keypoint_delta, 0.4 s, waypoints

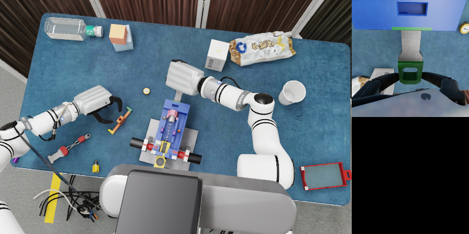R 22 984 337, 9 95 29, -97 2 24, 31, tips -10 73 129, -9 127 135, -15 88 81, -33 87 76, -52 92 73. L -202 1051 234, 52 76 -39, 60 0 80, 35, tips -7 69 138, -6 127 145, 6 89 89, 23 90 84, 42 97 82. Camera 1105, 0 98 21, 100 0 0

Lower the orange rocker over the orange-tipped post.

R500501504468500506529499491t500500500i500500500r500500500 L500500500504500505496500495t500500500i500499500
